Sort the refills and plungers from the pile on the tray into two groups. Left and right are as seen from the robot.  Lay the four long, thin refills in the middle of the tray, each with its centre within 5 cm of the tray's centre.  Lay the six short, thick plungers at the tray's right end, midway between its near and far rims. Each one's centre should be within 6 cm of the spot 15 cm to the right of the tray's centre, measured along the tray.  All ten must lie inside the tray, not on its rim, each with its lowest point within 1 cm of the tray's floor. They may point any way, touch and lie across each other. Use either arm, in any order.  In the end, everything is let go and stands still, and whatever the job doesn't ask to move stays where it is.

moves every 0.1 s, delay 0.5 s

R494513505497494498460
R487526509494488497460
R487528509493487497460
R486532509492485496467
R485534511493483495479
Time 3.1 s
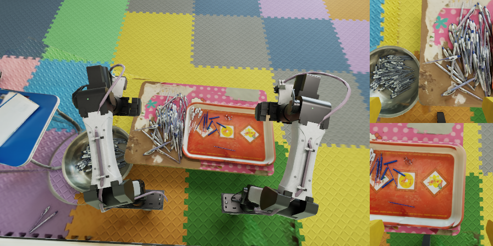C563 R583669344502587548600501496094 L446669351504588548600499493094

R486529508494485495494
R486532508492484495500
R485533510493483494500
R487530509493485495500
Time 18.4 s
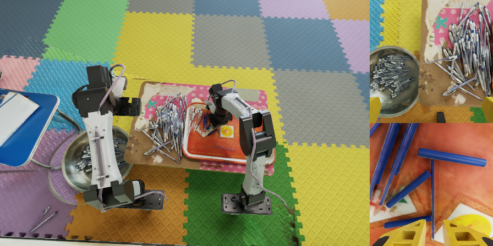C563 R544739367501600499593500538014 L446669351504588548600499494094

R498521502
R500519499497500499500
R501517496495500499500
R502512495496500499492
R502512496496500499492
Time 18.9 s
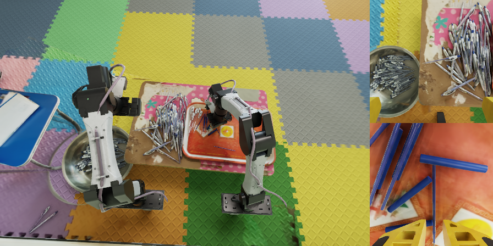C563 R543742368500600499592500538014 L446669351504588548600499494094

R501512494496500499500
R501512493496500499500
R502512493496500499500
R502512493496500499500
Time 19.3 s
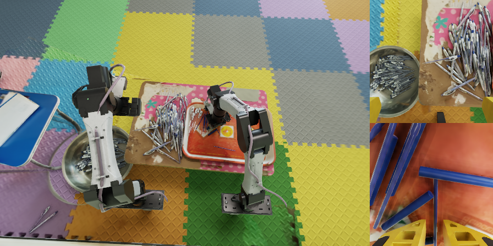C563 R542744369501600499592500538008 L446669351504588548600499494094

R501512493496500499496
R502512493496500499500
R502512493496500499500
R502512493496500499500
R502512493496500499500
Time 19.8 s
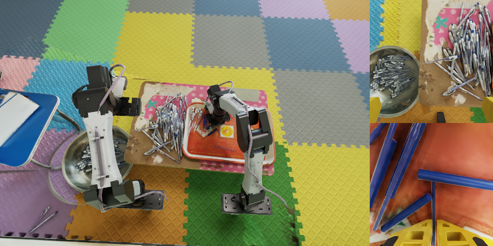C563 R542744369500600499592500538003 L446669351504588548600499494094

R503493490498500500500
R504474486499500500500
R513465477
R521458472
R518466480504500501500
R514479488503500501500
R510492493
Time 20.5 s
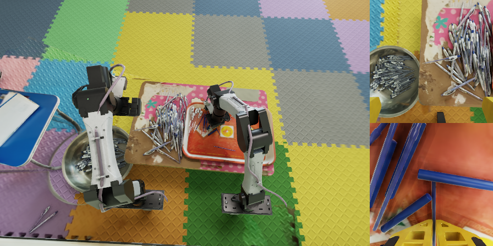C563 R543744367501600496592501538001 L446669351504588548600499494094

R509496492
R509494494
R509494495
R506493497
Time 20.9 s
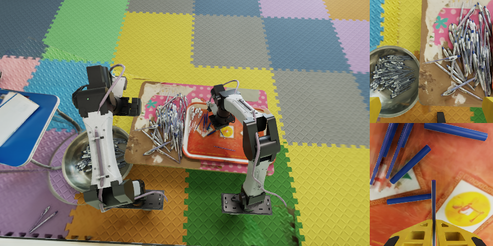C563 R545734362500600498592500540001 L446669351504588548600499494094

R503494499
R501497499
hold
hold
